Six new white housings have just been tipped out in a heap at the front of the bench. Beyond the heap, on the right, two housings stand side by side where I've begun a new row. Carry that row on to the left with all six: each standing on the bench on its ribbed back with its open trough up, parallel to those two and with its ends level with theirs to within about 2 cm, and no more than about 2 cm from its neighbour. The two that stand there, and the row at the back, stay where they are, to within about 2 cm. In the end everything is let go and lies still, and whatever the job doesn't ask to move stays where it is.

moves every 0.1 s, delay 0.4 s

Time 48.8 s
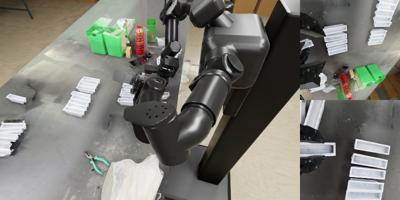C547 R502705450468595500494498600028e538604525 L475659425475564573532435569060e504586299

hold
L481458516506501510500e498490503
L456375542517504529500e497474506
L466393535514504525500e498478505
L484406526511504521500e500481504
L496452513506502510500e500490502
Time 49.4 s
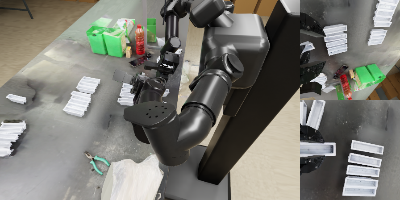C547 R501701450467594499494499600028e538601526 L474656426473562573533434568060e504585299

L499473507503501506500
L502499501
hold
L502501501
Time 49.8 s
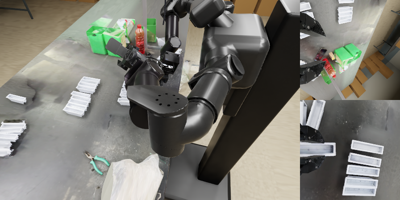C547 R501701450467594499494498600028e538601526 L463619438461539584555436555060e504578300

L502501501
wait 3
R495500499501499500490e497501498
R481502496502499502490e493506493
R462503490502499505504e487514486
R448504484502499506500e484522480
R437502480502500506490e482528475
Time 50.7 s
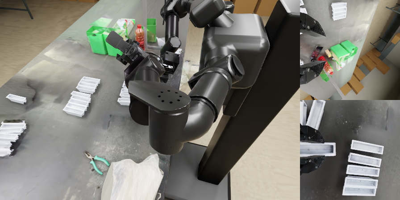C547 R501701450467594500493498600028e538601526 L463615439461537584557437553060e504577301

R433501476501502506490e482533470
R435500475499505504504e485536466
R443502477497508501500e489537465
R453505482496510498490e493536465
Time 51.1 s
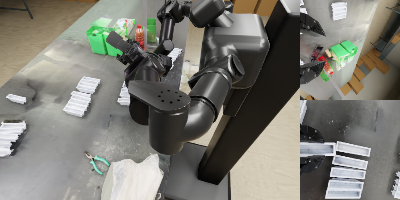C547 R484701447461592503492494599028e533607520 L463616439461537584557437554060e504577301

R467510487495510495490e497533467
R479513491495509493504e500528472
R488514494495508494500e501521478
R495511496497505496490e501513486
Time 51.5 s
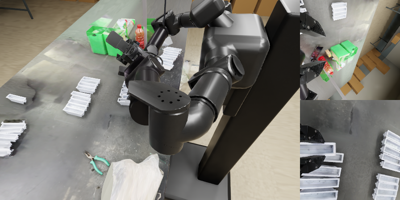C547 R460701439458590505499494600028e528620508 L463616439461537584557437554060e504577301

R499506498499502498490e501506494
R500502498499500499504
hold
R500502499500500500490
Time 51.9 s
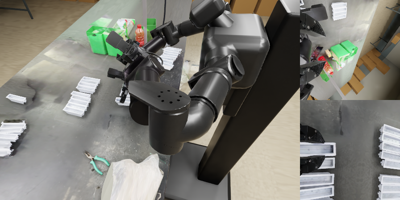C547 R451704436464593504509499600028e527629498 L463616439461537584557437554060e504577301

hold
R501501499500500500504
hold
R500501500500500500490
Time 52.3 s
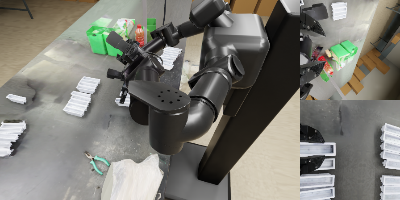C547 R451705436466594504510500599028e527630497 L463616439461537584557437554060e504577301

hold
R500506500500500500504
R499512501
R500516501500500500490
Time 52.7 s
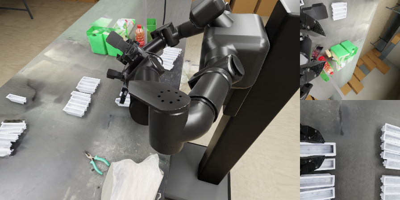C547 R451706436466594504511500599028e527630497 L463616439461537584557437554060e504577301

R500512501
R501511500500500499504
R500513499
R501515499500500500490
